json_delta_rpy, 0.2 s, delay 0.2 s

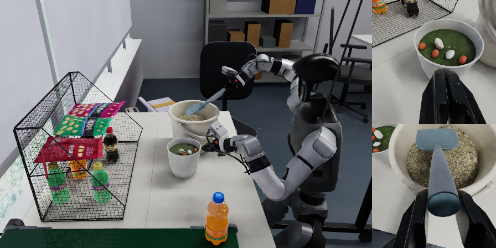R 300 -274 239, 70 31 -64, 37 -93 -5, 24. L 357 31 159, 79 -43 -44, -48 -88 0, 0. Camera 307 948 746, 11 -88 -47, -99 -12 0

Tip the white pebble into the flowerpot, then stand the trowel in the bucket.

{"right": {"position": {"x": -0.1, "y": 0.8, "z": -10.2}, "rotation": {"roll": 0.0, "pitch": 0.9, "yaw": -0.9}, "grip": 0.00}}
